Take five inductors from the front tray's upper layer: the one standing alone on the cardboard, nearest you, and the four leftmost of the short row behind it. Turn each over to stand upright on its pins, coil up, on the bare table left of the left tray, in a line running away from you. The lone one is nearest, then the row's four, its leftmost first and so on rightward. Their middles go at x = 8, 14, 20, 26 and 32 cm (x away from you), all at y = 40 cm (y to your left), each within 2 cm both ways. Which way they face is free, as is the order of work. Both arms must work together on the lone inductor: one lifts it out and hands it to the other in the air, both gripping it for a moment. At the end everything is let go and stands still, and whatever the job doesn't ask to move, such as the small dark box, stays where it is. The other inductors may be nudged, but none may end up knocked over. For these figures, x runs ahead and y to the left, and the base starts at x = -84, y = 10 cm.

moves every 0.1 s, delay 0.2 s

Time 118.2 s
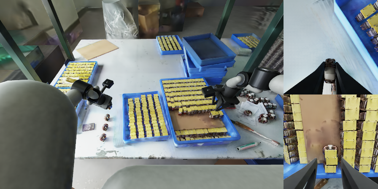C545 R584630356485599502494497600035e616549273 L454648376524587542588499453016e428573279

R502510501499500491500 L496515502
R503508501499501492500 L499513500
R504504502499501494500 L501507501
R503505501 L501505501
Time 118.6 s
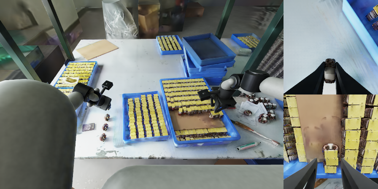C545 R585634356497600500495500600035e614551275 L452651379522587545589501454016e430574280

R504507501 L500505500
R504509500 L500506500
R503509500 L501506500
R502509500 L501506500
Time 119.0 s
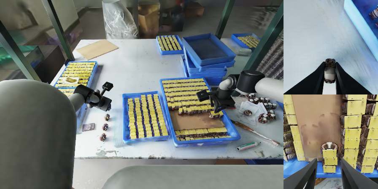C545 R586635357499600500495500600035e613552276 L452653379522586545589501454016e431575280

R502508499 L501505499
R502506499 L501503499
R502504500
R502503500
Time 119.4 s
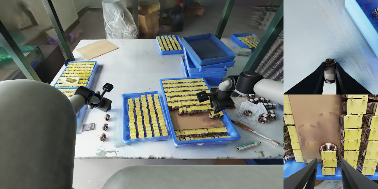C545 R586636357499600500495500600035e613553277 L452654379522586545589501454016e432576281

R502503499
R502502499
R502502499
R502502499
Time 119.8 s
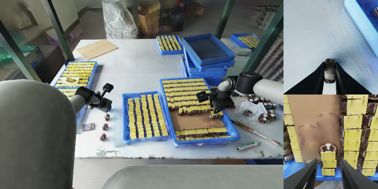C545 R586637357499600500495500600035e613553277 L452655379522586545589501454016e432576281

R502501500
hold
hold
hold
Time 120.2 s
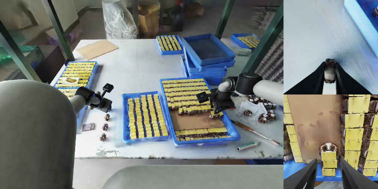C545 R587637357500600500495500600035e613553277 L452655379522586545589501454016e432576281

hold
R499502499500499500500 L500499500500500500523
R499505499501497500500 L500499500500500500523
R499507499 L500499500500500500516
R500508498
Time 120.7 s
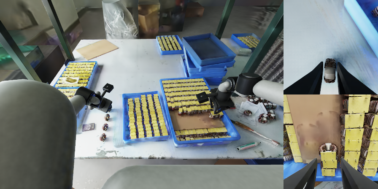C545 R586638357500600501493499600035e613554277 L452655379522586545589501454036e432576281

R500507499
R499507500
R499505500 L500495501
R499504500 L501491501
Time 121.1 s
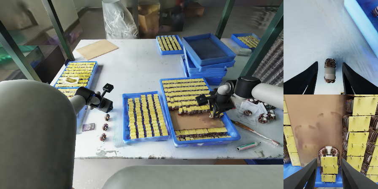C545 R586641357500600501492499600035e612555277 L452655379522586545589501454037e432576281

R500502500500500500495 L502484501
R500501500499500500495 L502478500
R500500500500500500490 L504469499499499493500
R499498500500500501490 L506462499498498486500
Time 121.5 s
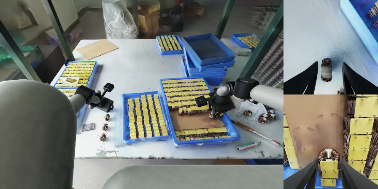C545 R586643357500600501493499600030e612556277 L454652378524587544588499453037e430575280

R500498500500500500490 L502473500499498490500
R499495500500500500495 L506477496498498490500
R499492500500500501495 L515472492497498486500
R499492500500500501495 L512478494499499489500
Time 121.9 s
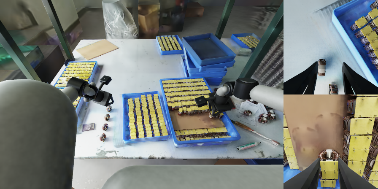C545 R586643357500600501493499600027e612556277 L457641378536583543588485455037e427572278

R498486500501499508490 L510480492499499490500
R496478500502499516495 L519479487497498485500
R499471502503500519495 L526475484497498482500
R500472500502500519495 L526477484497498482500
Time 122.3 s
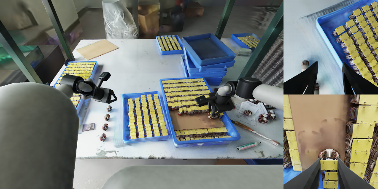C545 R584639356488599500491499600024e614554275 L465631374551575541584467456037e425572275

R494473500503499520505 L526483481496498483500
R492477498502499519500 L527486480496498483500
R497486498501500511500 L516492487498499490500e503513489
R496485500502500512500 L517493488498499491500e505515489
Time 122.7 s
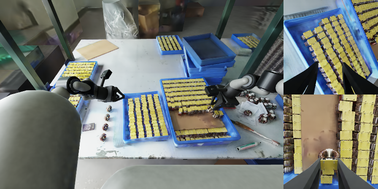C545 R581628356461592503490492599024e617550271 L477623368569560540573444460037e424576270

R489480500503500517500 L524489486498498487500
R495485500502501511500 L521491488498499489500
R494487499501501511500 L519495487498499489500
R486483499502499517500 L524491487498498486500
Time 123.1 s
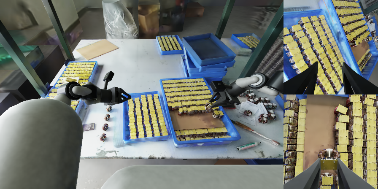C545 R578623355447584505491488599024e619550269 L486620362577550539563432462037e426582265

R491487500502500512500 L520491491499498489500
R491490499501500511500 L521494489498498489500
R483486498502500516500 L525491488498498486500
R488488500502500513500 L520490491499499489500
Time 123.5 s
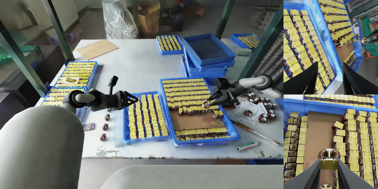C545 R573619354432573506492485599024e619551268 L493619358583539539553423465037e428587261

R487491499501500513500 L520496490498499489500
R482488499502499517500 L527493488498498485500
R486490499502499512500 L523492490499499488500
R485494498501500512500 L525496488498499488500
